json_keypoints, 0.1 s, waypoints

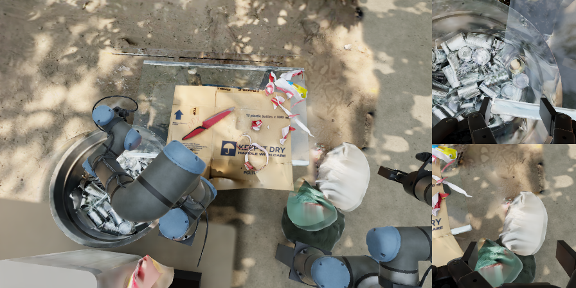R 373 -369 412, 45 -2 -89, 0 -100 2, 87. L 289 658 70, 0 1 -100, 38 -92 -1, 58. Camera 53 148 1246, 28 9 -96, 29 -96 0
{"right": {"points": [319.0, -366.7, 518.5, 373.5, -315.8, 410.3, 373.2, -422.9, 412.8]}, "left": {"points": [289.0, 657.2, 190.0, 303.6, 622.0, 69.7, 273.8, 694.3, 70.3]}}

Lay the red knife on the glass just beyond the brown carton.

{"left": {"points": [372.3, 570.4, 178.2, 373.3, 532.2, 57.9, 371.2, 610.4, 58.4]}}
